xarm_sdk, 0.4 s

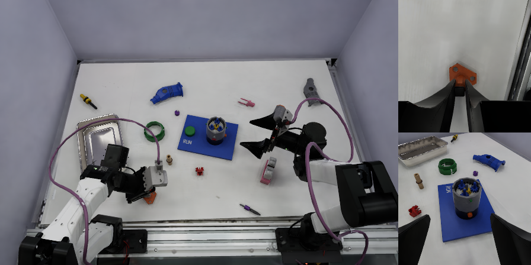R 307 -127 158, 43 90 -1, 90 -43 0, 85. L 145 204 48, 11 -63 -77, -98 -19 1, 14. Camera -155 47 969, 50 -1 -87, -1 -100 1
right.set_servo_cartesian([306.6, -127.1, 157.8, 155.2, -89.6, 89.1])
right.set_gripper_position(843)
left.set_servo_cartesian([144.6, 204.4, 48.3, 179.2, -39.5, -78.8])
left.set_gripper_position(134)

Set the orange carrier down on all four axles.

right.set_servo_cartesian([306.5, -126.9, 158.0, 142.7, -89.6, 101.6])
right.set_gripper_position(849)
left.set_servo_cartesian([190.8, 158.7, 99.7, 179.8, -36.5, -80.3])
left.set_gripper_position(0)
